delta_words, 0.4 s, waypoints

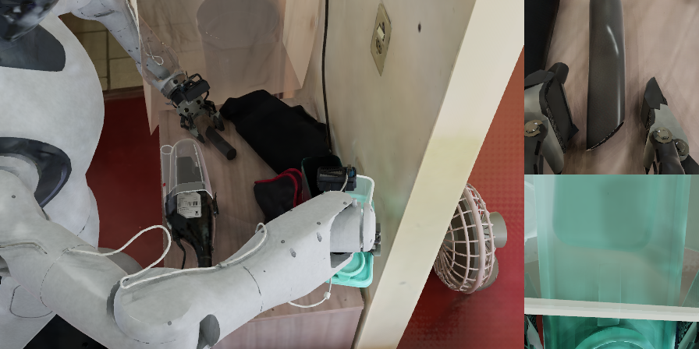R 161 994 623, 18 87 46, 98 -15 -11, 110. L -131 1235 1100, 61 36 -71, -79 17 -59, 51. Camera 1257, 0 79 62, 100 0 0

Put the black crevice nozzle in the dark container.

R close 40 L right 2 up 1 tipaway 0 close 51
